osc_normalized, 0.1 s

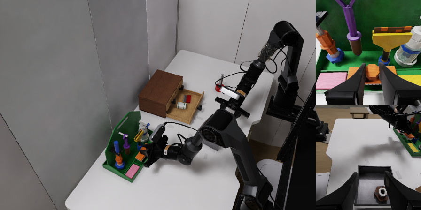R 205 -15 122, 18 87 -45, 98 -16 9, 45. L 467 243 67, 88 -5 -47, -6 -100 0, 22. Camera 95 842 1046, 32 -63 -71, -89 -45 0

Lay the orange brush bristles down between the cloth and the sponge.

[0.000, 0.000, 0.000, 0.000, 0.000, 0.000, 0.10, 0.007, -0.001, -0.026, 0.000, 0.000, 0.000, 0.79]
